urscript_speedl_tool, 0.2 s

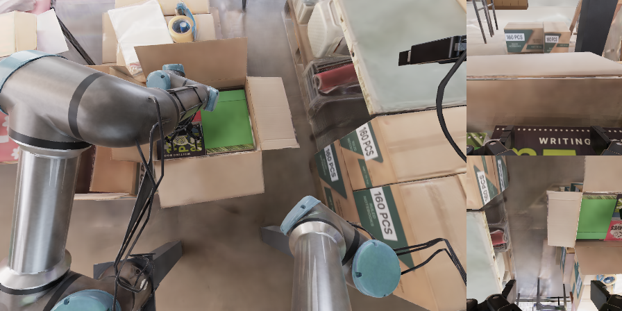R 361 319 271, -9 88 47, -99 -2 -15, 87. L -124 902 258, 10 58 -81, -99 0 -12, 88. Camera 1156, 8 96 26, 100 -8 0

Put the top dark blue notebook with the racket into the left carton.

speedl(in_tool([0.000, 0.000, 0.000, 0.00, 0.00, 0.00]), a=5) # right
rq_move(1) # right
speedl(in_tool([0.003, 0.001, 0.008, 0.02, 0.02, 0.02]), a=5) # left
rq_move(0) # left
